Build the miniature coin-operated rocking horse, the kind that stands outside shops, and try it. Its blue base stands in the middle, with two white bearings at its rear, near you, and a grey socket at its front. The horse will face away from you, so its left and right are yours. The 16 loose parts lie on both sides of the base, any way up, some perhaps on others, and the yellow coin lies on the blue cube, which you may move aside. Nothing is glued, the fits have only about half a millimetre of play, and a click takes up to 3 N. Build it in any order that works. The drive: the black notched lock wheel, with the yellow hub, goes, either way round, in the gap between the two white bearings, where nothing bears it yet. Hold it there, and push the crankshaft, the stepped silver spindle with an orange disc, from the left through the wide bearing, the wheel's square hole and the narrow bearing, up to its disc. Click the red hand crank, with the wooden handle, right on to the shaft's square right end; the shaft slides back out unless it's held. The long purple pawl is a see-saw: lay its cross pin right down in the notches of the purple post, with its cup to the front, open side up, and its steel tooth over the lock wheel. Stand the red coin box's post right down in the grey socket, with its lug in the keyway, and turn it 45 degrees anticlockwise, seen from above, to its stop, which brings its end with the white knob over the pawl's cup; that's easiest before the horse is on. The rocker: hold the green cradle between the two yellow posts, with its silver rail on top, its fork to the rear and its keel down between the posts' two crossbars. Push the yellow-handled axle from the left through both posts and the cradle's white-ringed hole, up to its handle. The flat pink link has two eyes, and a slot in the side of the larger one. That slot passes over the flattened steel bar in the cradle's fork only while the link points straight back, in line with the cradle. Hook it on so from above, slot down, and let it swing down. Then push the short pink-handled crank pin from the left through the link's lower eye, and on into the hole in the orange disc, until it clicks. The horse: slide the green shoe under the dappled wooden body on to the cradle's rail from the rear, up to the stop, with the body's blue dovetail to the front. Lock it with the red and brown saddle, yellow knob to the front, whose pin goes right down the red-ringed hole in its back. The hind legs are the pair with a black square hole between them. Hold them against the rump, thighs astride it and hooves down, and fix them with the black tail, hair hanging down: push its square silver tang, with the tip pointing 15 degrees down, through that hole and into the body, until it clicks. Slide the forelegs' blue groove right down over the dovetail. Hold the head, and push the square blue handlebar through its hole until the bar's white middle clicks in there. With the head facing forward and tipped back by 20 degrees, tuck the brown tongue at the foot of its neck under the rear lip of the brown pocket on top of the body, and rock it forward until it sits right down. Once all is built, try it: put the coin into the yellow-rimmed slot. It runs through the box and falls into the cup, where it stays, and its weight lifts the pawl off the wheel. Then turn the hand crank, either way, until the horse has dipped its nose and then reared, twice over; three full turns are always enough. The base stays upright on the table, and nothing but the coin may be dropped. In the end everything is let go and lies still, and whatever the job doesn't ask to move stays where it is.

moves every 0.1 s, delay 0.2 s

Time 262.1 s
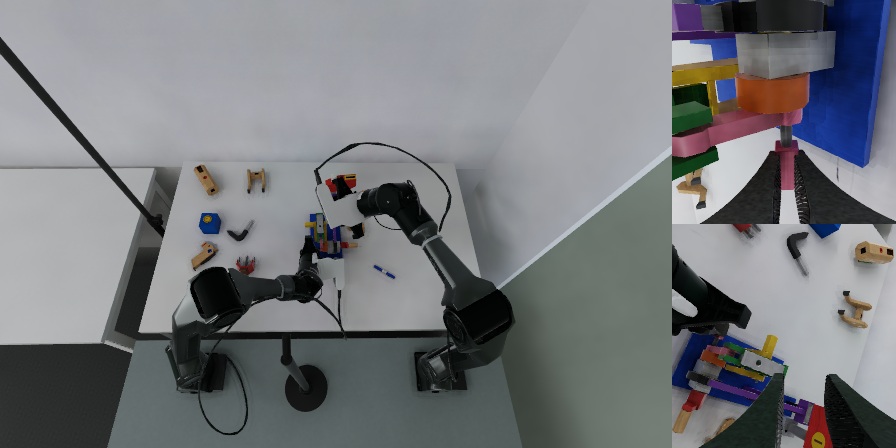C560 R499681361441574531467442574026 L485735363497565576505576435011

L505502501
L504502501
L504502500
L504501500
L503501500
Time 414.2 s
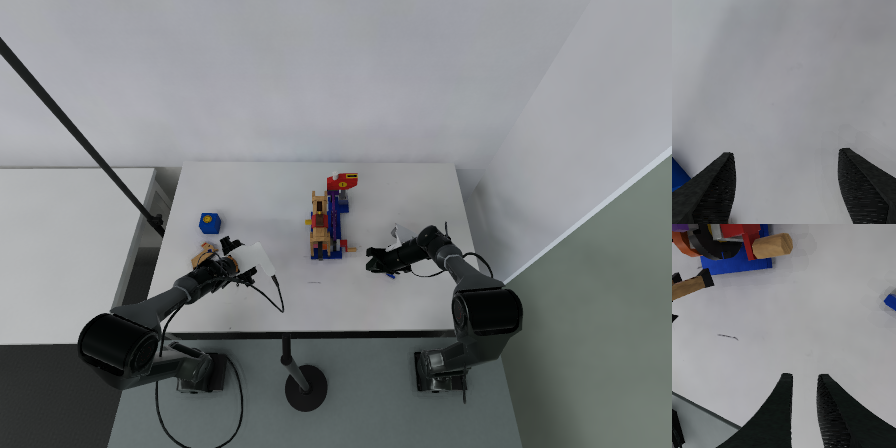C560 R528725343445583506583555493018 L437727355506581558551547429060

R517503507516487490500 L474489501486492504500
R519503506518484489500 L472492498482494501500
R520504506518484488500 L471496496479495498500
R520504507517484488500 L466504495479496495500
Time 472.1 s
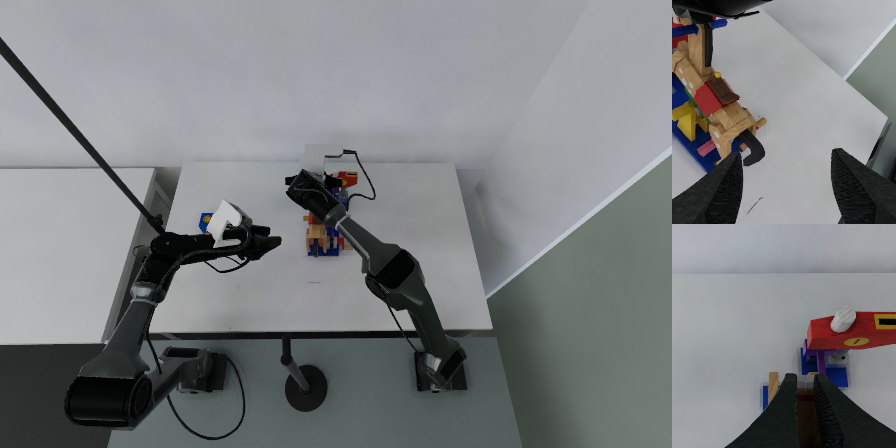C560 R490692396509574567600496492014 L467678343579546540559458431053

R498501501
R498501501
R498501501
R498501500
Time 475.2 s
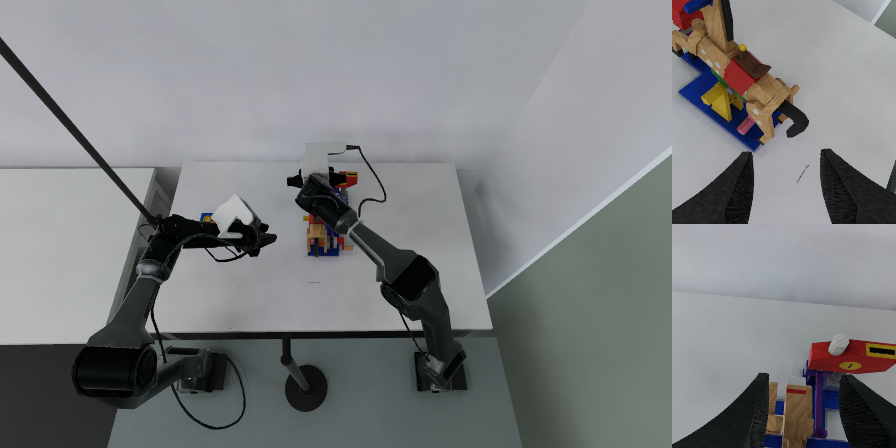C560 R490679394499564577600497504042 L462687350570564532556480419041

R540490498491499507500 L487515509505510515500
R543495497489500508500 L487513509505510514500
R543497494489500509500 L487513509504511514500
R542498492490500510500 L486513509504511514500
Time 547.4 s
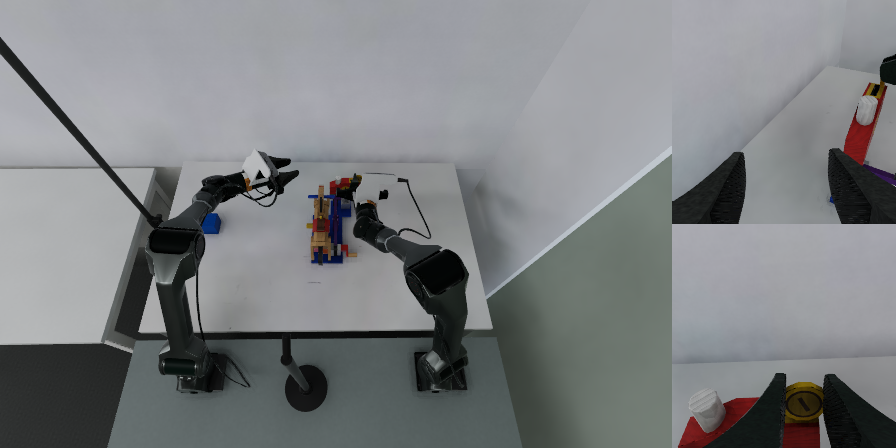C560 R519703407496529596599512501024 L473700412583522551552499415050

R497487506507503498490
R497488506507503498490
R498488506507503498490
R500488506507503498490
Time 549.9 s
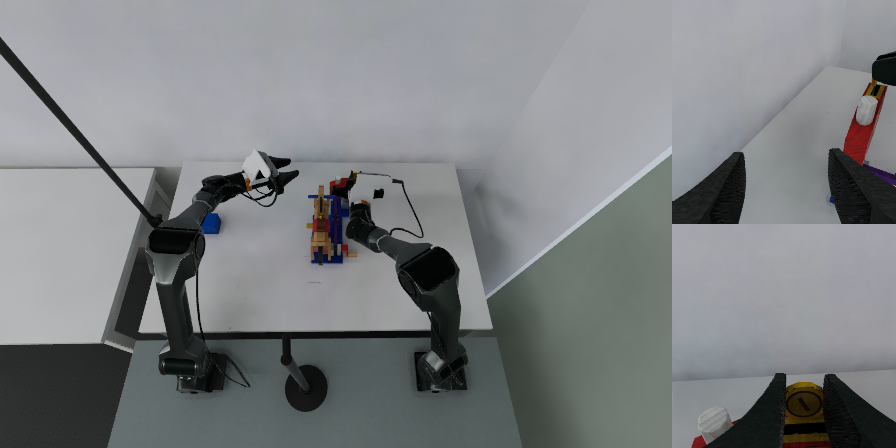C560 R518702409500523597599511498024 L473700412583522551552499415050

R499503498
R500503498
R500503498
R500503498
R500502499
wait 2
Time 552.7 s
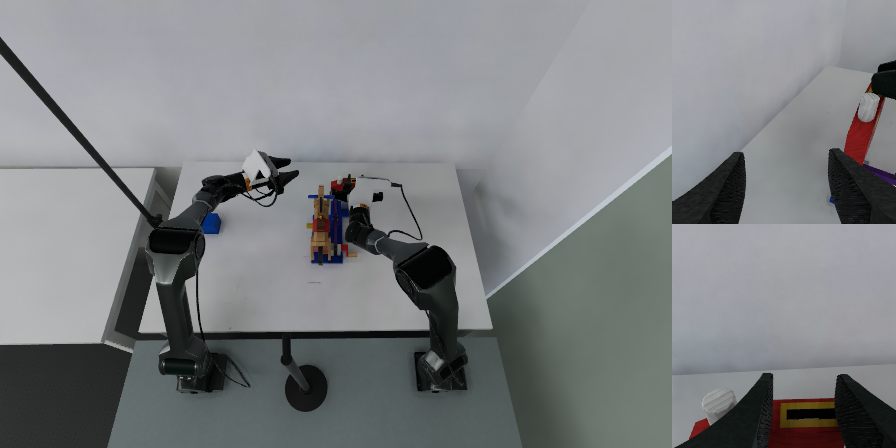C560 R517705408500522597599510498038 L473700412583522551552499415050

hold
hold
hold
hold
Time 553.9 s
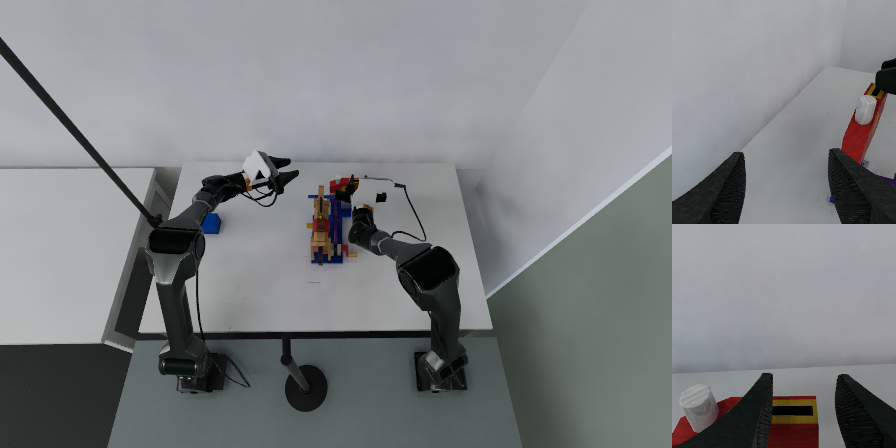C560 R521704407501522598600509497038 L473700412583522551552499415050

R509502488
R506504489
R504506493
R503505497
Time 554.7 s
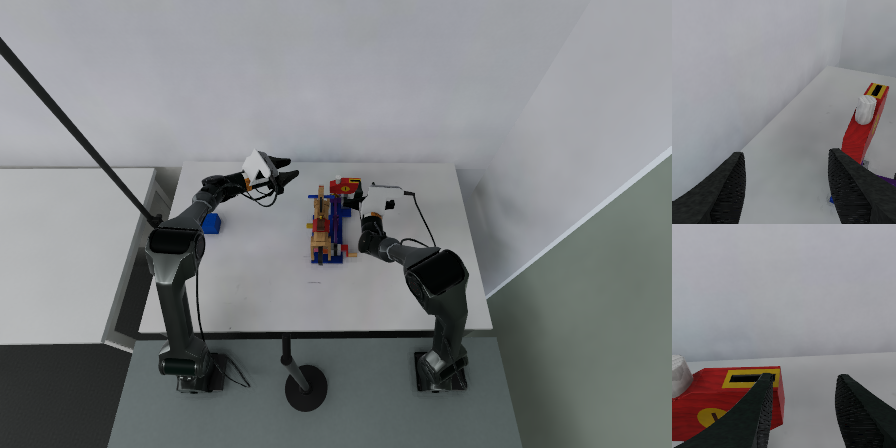C560 R525707402499523597599510498038 L473700412583522551552499415050

R501504503
R502502504
R502500505
R502499507
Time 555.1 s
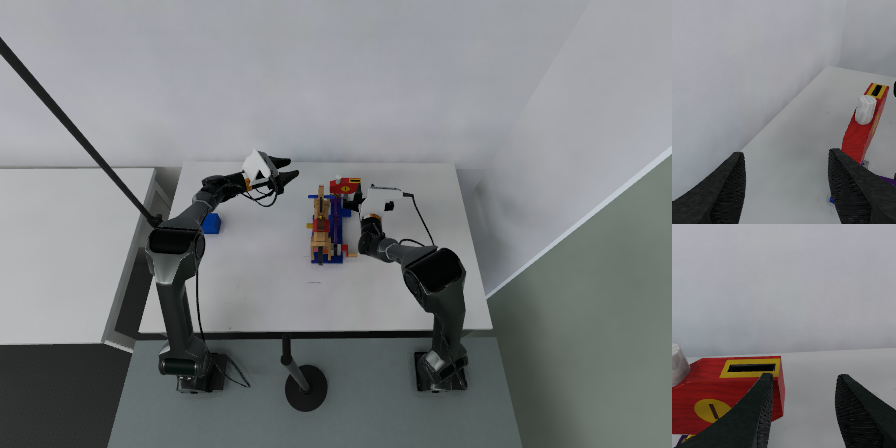C560 R525709403499523597600510499038 L473700412583522551552499415050

R502498507
R502498507
R502498506
R501498505
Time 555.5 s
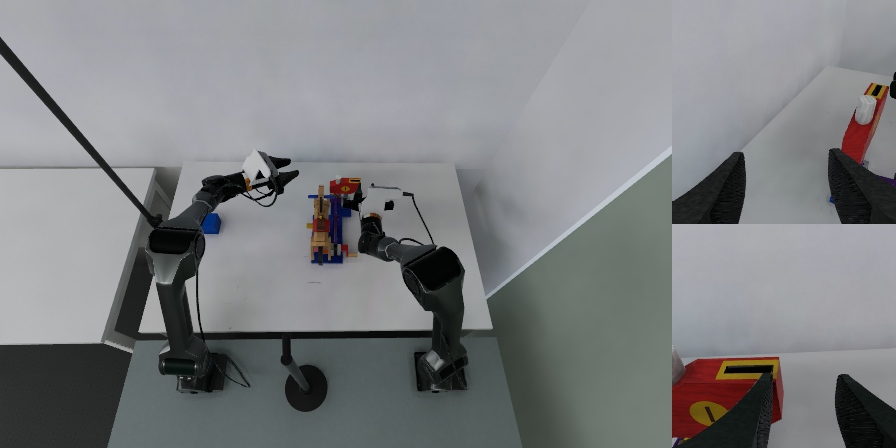C560 R525709404499523597600509498038 L473700412583522551552499415050

R501498503
R501499503
R501499502
R501499502
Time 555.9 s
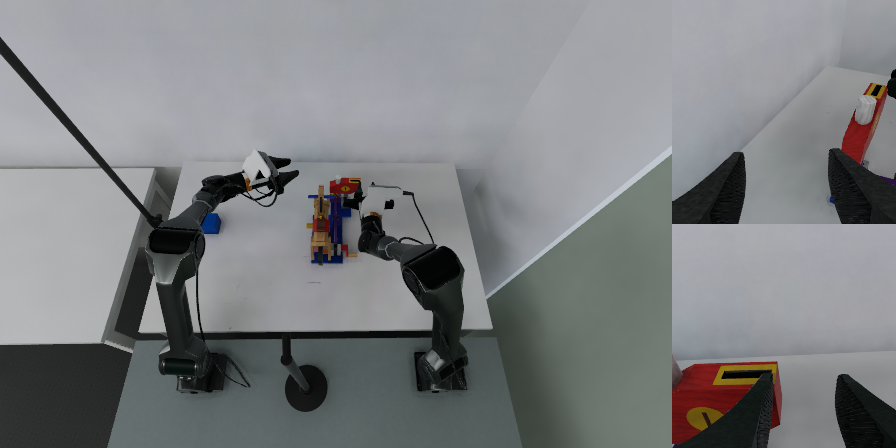C560 R525709404500522597600509498038 L473700412583522551552499415050

R501499502
hold
hold
hold
hold
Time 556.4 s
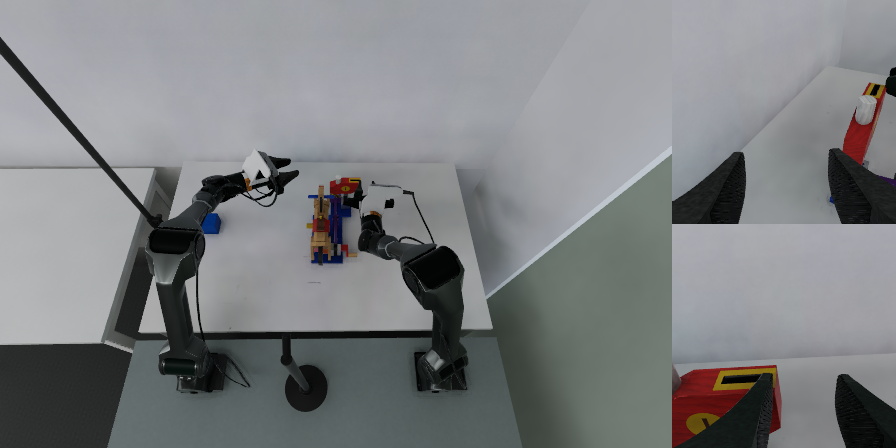C560 R526708405500522598599510498038 L473700412583522551552499415050

R506498493
R513496486
R521493484
R526490485
R528489487500499498500
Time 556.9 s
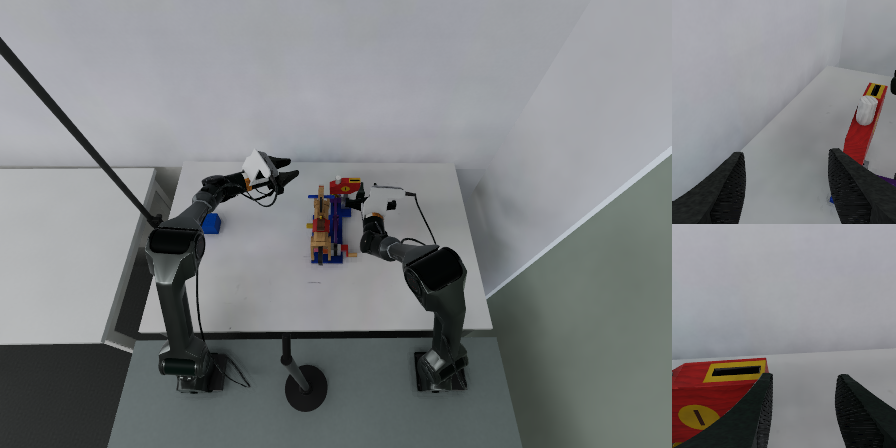C560 R529709402501523597599510497038 L473700412583522551552499415050

R529492486497498496500
R519499487492495491494
R509506487489492487494
R500511487487489484500
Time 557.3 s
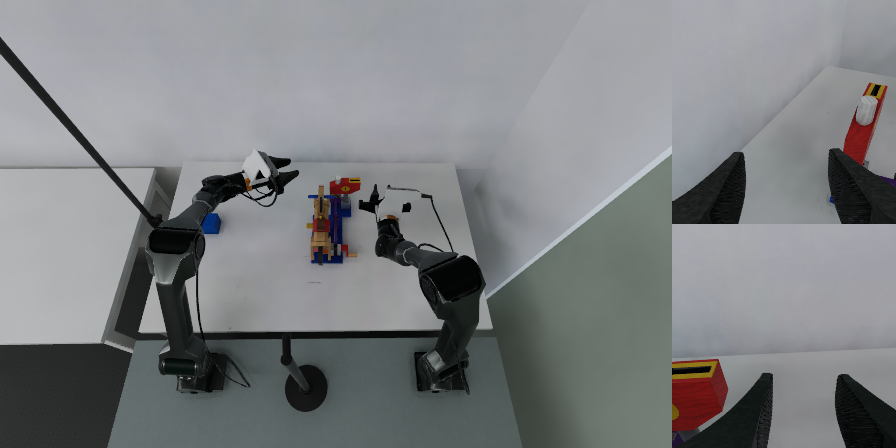C560 R538705399501526597600508497036 L473700412583522551552499415050

R496513486486488483500
R493513486486487483500
R491512485486486484500
R489510486487485486500
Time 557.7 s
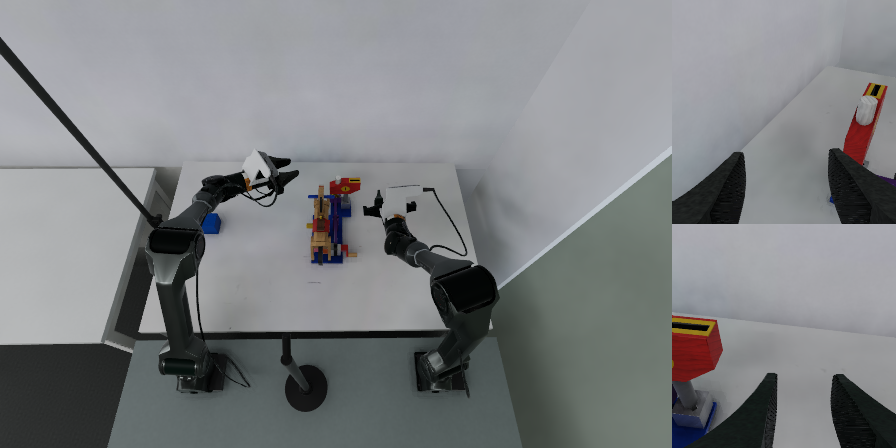C560 R538708394494540592599490511033 L473700412583522551552499415050

R488508487488484488500
R487508487488483489500
R486508487488482489500
R486508486488481488500
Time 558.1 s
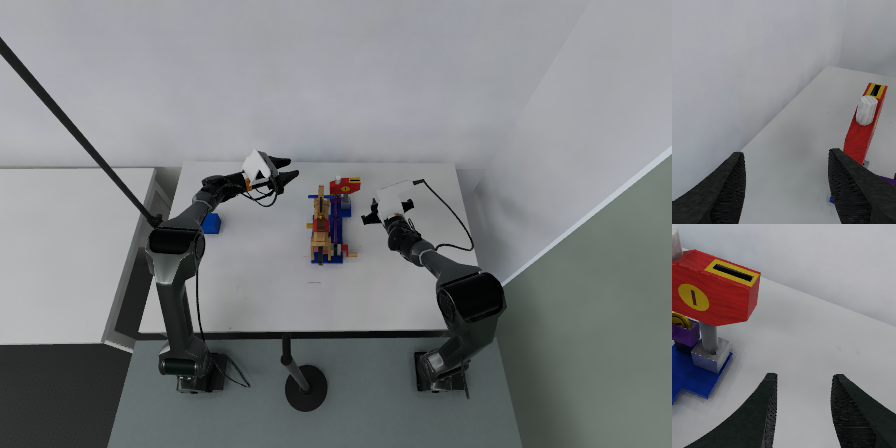C560 R534710390485553584593479530033 L473700412583522551552499415050

R488508486488481488500
R490509485488482488500
R492510484487482488500
R493512482487482489500
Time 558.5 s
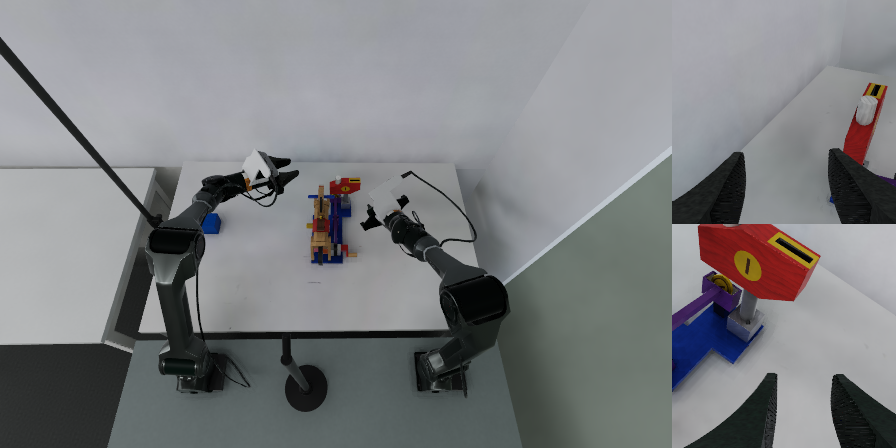C560 R530712387476564573581472552033 L473700412583522551552499415050

R494514480486482490500
R493516478486482491500
R491517476484482493500
R490519473484481494500
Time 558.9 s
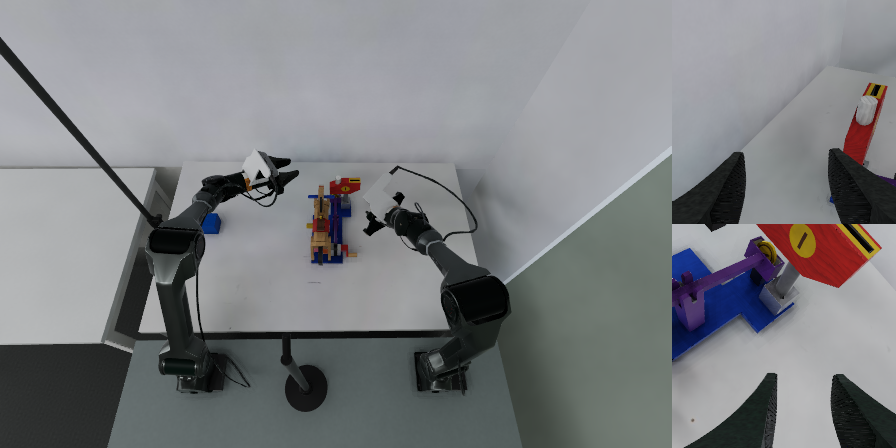C560 R529713382472575560564468570033 L473700412583522551552499415050

R490520471483481495500
R490521468482480496500
R489520466481480497500
R489520463481480499500
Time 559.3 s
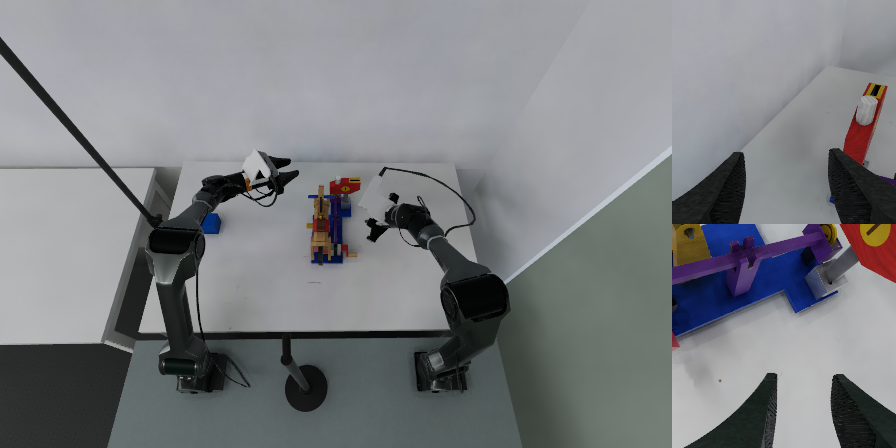C560 R528716376468583545544471585033 L473700412583522551552499415050

R488519461480480500500
R488518460480479501500
R487517460480480502500
R488514466483485503500
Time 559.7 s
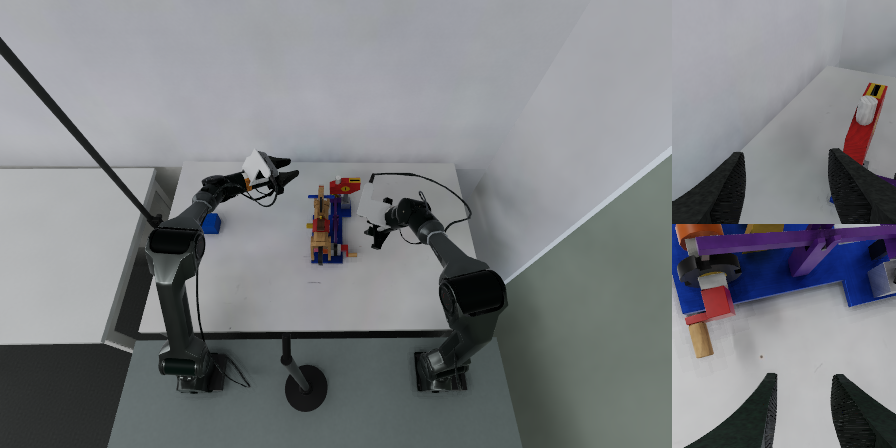C560 R527719369465590527524481595033 L473700412583522551552499415050

R487514469485488504500
R487515471486490504500
R486515471485491504500
R486514471485492504500
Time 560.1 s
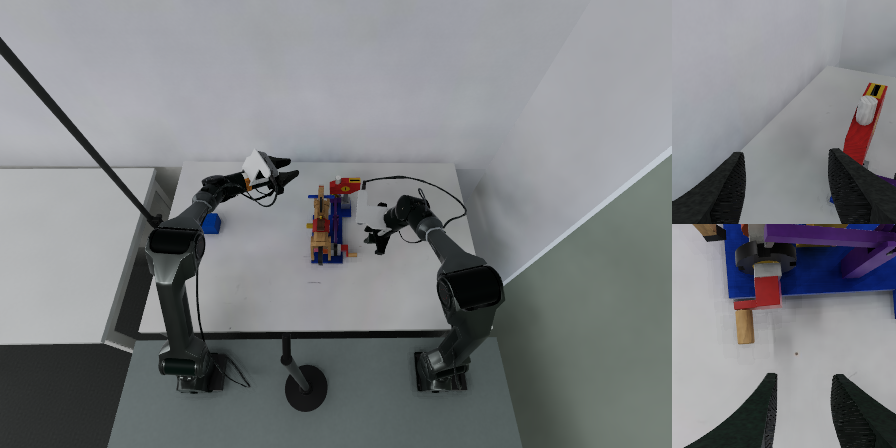C560 R526721365463592516510486599033 L473700412583522551552499415050

R486512472486494505500
R485512474487495505500
R484513476488496505500
R483515476488497505500
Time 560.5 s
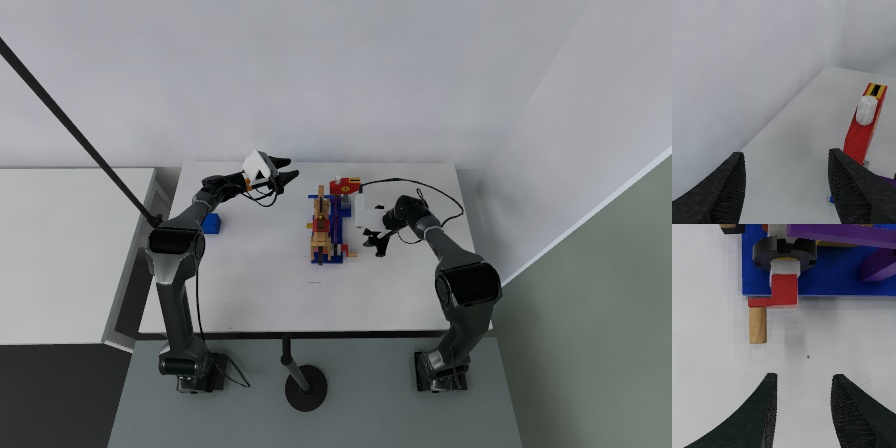C560 R526723364463592513505488599033 L473700412583522551552499415050

R484514476488498505500
R486512476488498505500
R488510478488499504500
R489509478488499504500
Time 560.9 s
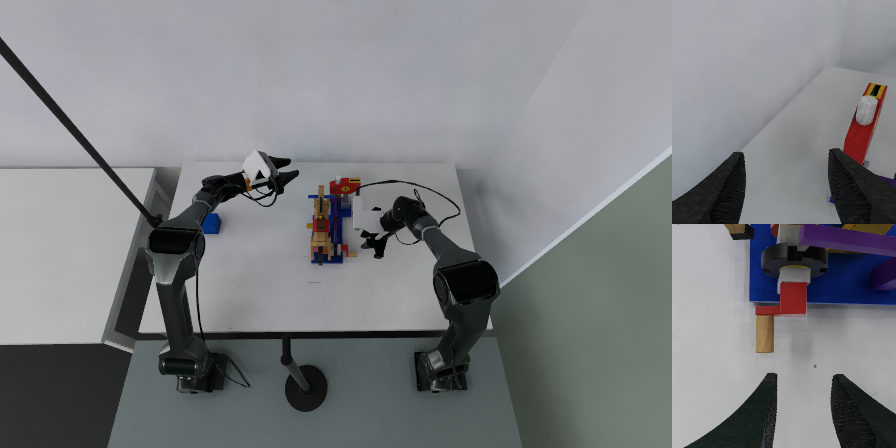C560 R524725363462592511503490599033 L473700412583522551552499415050

R489509478489499504500
R490508478489498504500
R491507481490499504500
R494504485492499503500
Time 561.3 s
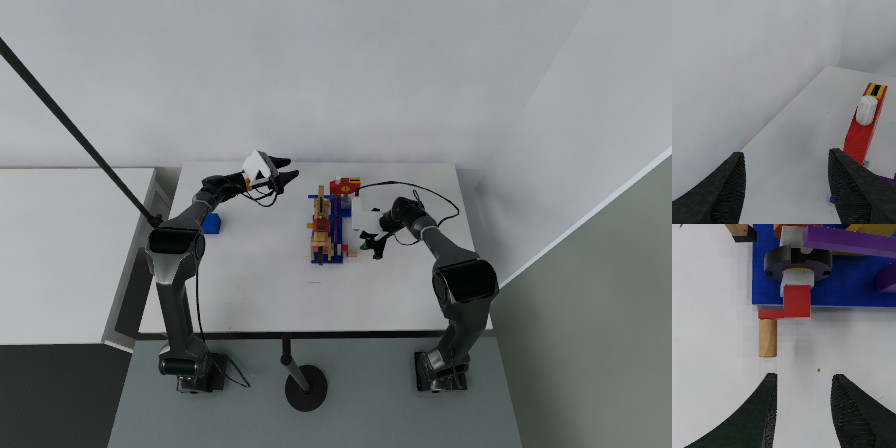C560 R523726361461592508503492600033 L473700412583522551552499415050

R497502490495499501500
R499501494
R500500497
hold
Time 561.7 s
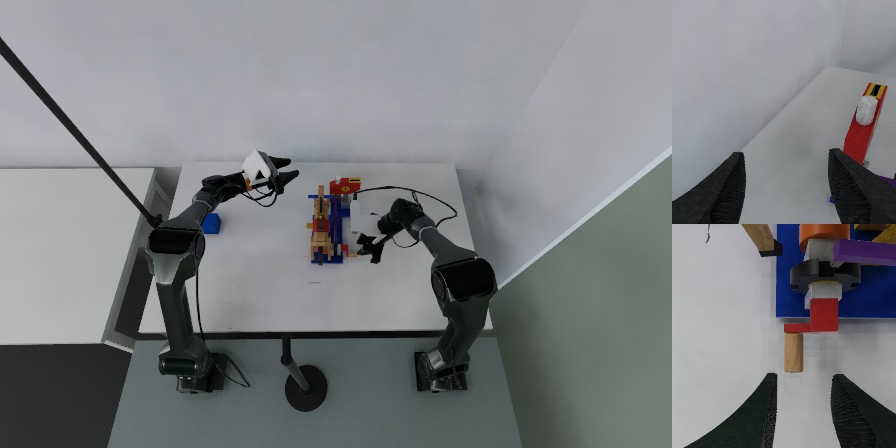C560 R521727358459591502503498600033 L473700412583522551552499415050

hold
hold
hold
R497509500
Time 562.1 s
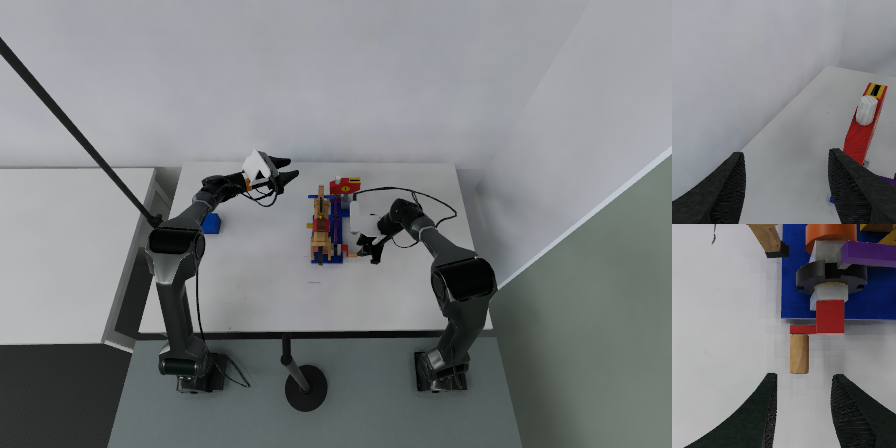C560 R521727358458591502502499600033 L473700412583522551552499415050

R494515500
R493517501
R492515503
R493512504
R494511504
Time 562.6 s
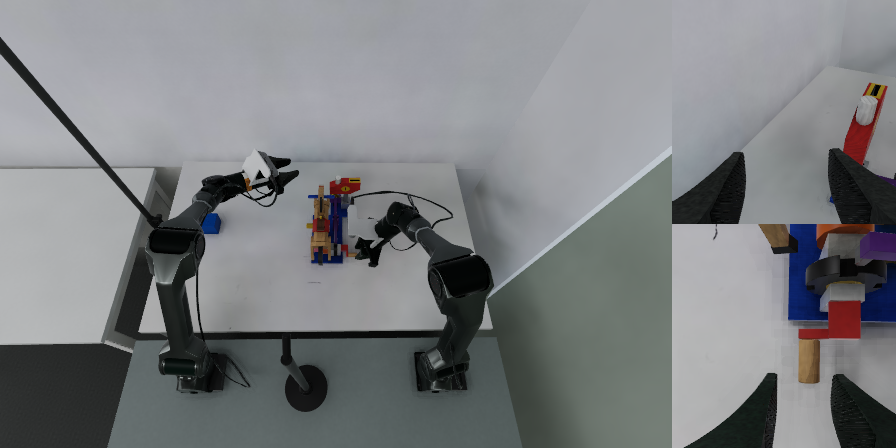C560 R520731356459591500502501600033 L473700412583522551552499415050

R495508504
R496507504
R496507504
R496508504
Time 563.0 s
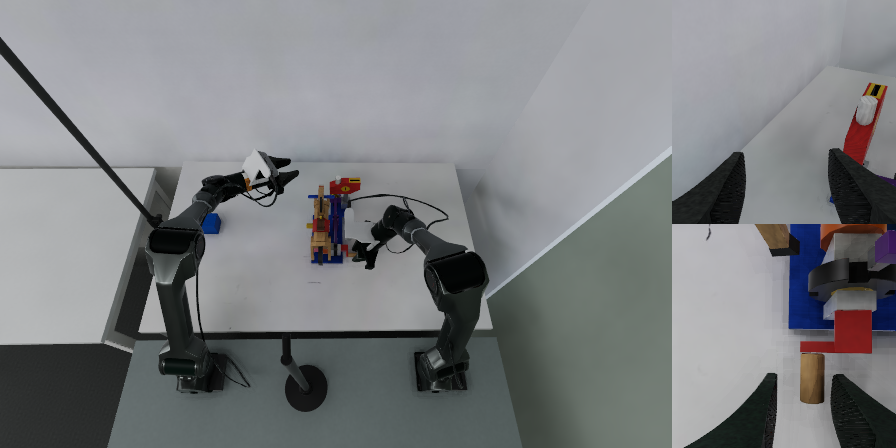C560 R518735356459591500502501600033 L473700412583522551552499415050

R496507504
R497504504
R498501504
R499500503
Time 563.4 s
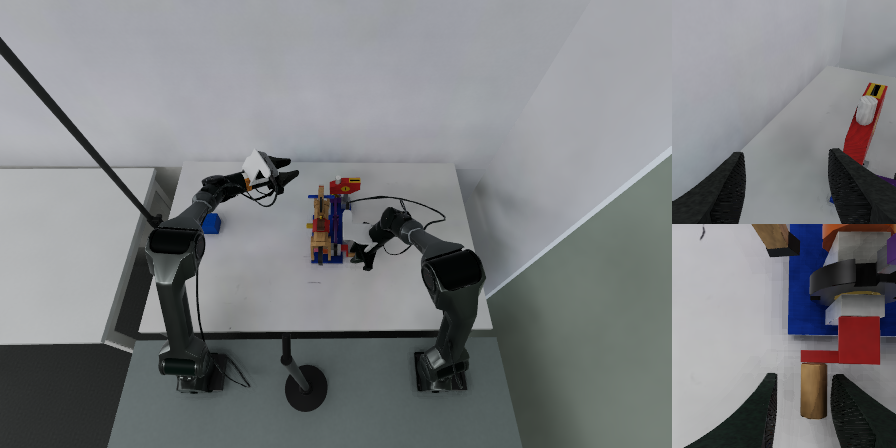C560 R517737356459591500502501600033 L473700412583522551552499415050

R500499503
R500499504
R500499504
R500499503
R500499502
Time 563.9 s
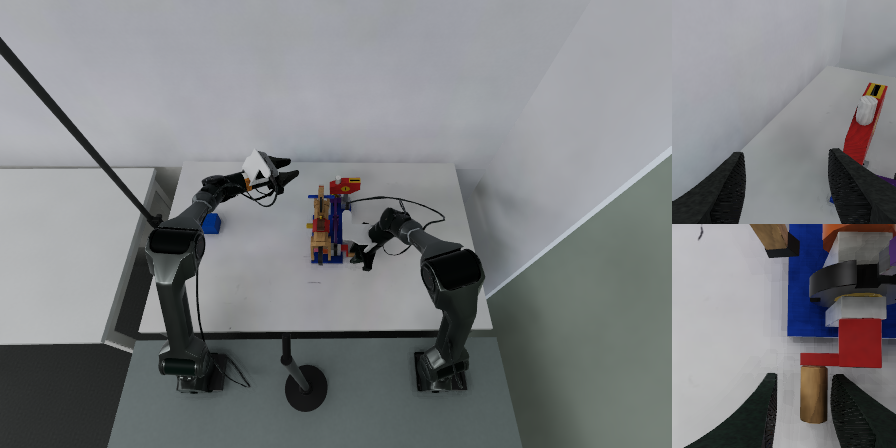C560 R517737357459591501502500600033 L473700412583522551552499415050

hold
hold
hold
R500499500500500500468
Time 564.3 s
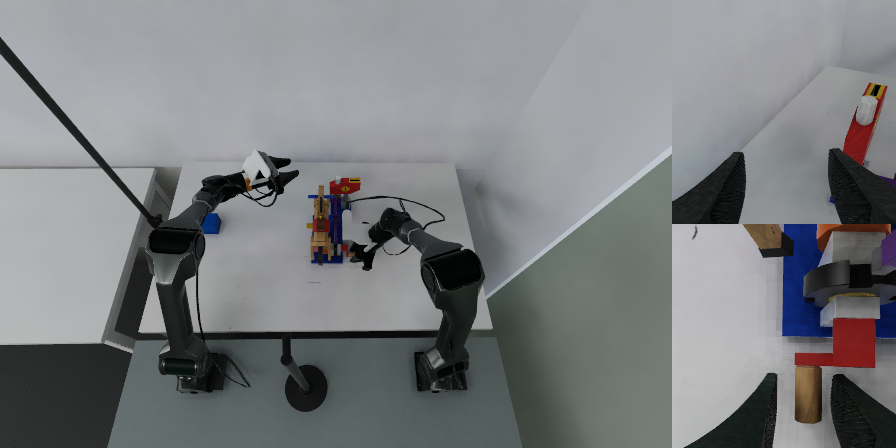C560 R517737357459591501502500600033 L473700412583522551552499415050

R500499500500500500468
R500499500500500500482
R500499500500500500490
R500500500500500500490
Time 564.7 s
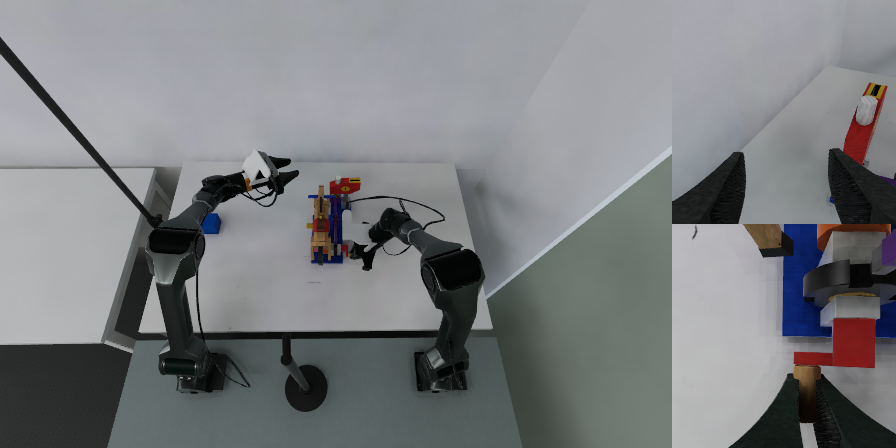C560 R517737357459591501502500600012 L473700412583522551552499415050

R500499500500500500490
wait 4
R500493501
R500487501
R500483506
R500482510
R500485516
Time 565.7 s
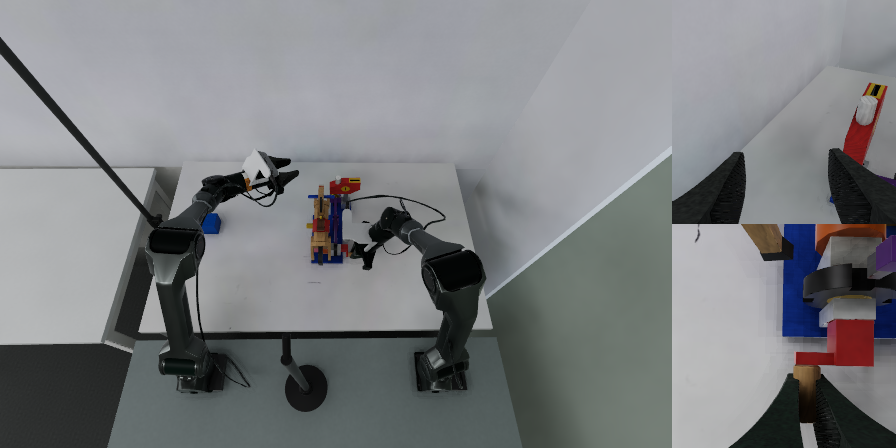C560 R517735357459591501502499600012 L473700412583522551552499415050

R500488520
R500496522
R500502521
R499509520
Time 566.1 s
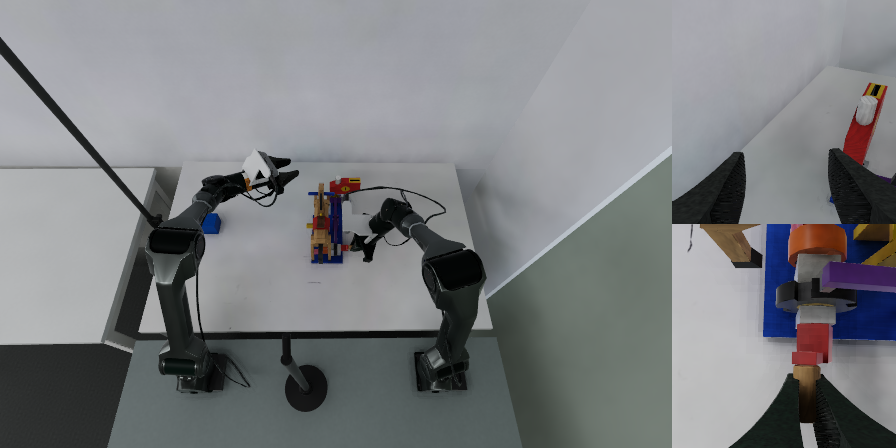C560 R517731362459591501501499600012 L473700412583522551552499415050

R499514518
R499518512
R499520507
R499521500
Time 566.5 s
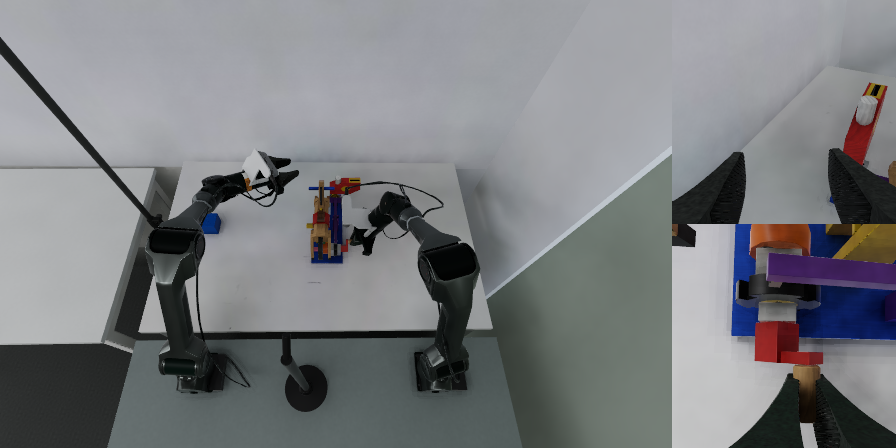C560 R517734367459591501502500600012 L473700412583522551552499415050

R499520494
R499517488
R499513484
R499506482
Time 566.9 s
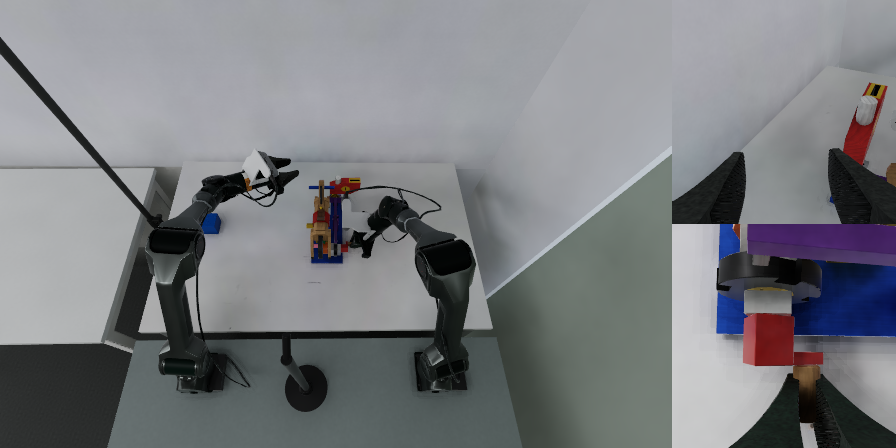C560 R517740366459591501503500600012 L473700412583522551552499415050

R499499483
R499493485
R499489486
R499485490
